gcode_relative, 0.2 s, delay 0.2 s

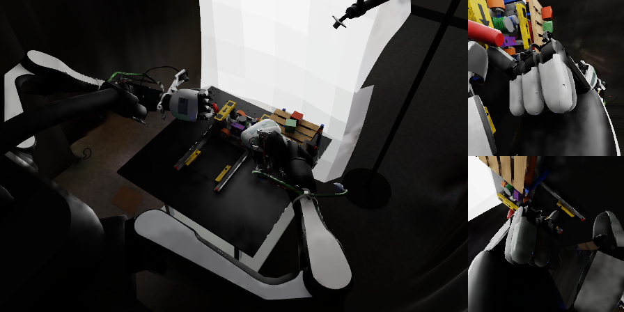R 386 -170 133, -25 23 -94, -68 -74 0, 51, tips 35 108 72, 37 33 78, 23 74 6, 39 72 -7, 54 70 -19. L 529 95 92, 37 -34 -87, -6 -94 34, 0, tips 36 -87 70, 35 -60 71, 19 -74 13, 34 -73 -1, 49 -73 -14. Camera -164 -429 899, 55 34 -77, 53 -85 0

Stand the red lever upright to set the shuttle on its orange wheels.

T1 G91 G1 X0.0 Y0.0 Z0.0 A0.0 B0.0 C0.0 S56.1
T2 G91 G1 X4.1 Y0.1 Z2.2 A0.0 B0.0 C0.0 S0.1
